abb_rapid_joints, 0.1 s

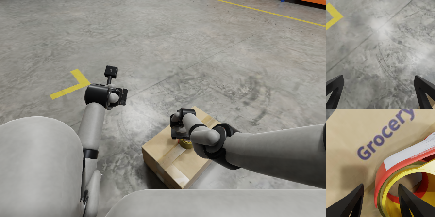R joints -17 -30 23 -41 -24 46 11, 544 -39 224, 24 -3 -97, -2 -100 2, 45. L joints 2 17 3 -122 3 65 -3, 601 275 467, 76 11 -64, -3 -98 -20, 89. Torso joints 203. Base. Camera 66 61 935, 69 -1 -72, 0 -100 1
T_ROB_R: MoveAbsJ [-16.5,-30.2,22.9,-40.7,-24.1,46.5,11.1], vmax, fine, tool0;
T_ROB_R: g_MoveTo 45.0;
T_ROB_L: MoveAbsJ [1.7,17.3,3.1,-121.8,3.2,65.4,-3.2], vmax, fine, tool0;
T_ROB_L: g_MoveTo 89.1;
Set_torso [203.4];
Set_base [0.0,0.0,0.0];

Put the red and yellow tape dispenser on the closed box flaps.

T_ROB_R: MoveAbsJ [-21.0,-29.2,24.8,-33.3,-21.5,43.3,12.3], vmax, fine, tool0;
T_ROB_R: g_MoveTo 45.8;
T_ROB_L: MoveAbsJ [2.7,17.3,3.1,-120.2,3.0,63.6,-3.2], vmax, fine, tool0;
Set_torso [218.3];
Set_base [0.1,0.1,0.0];
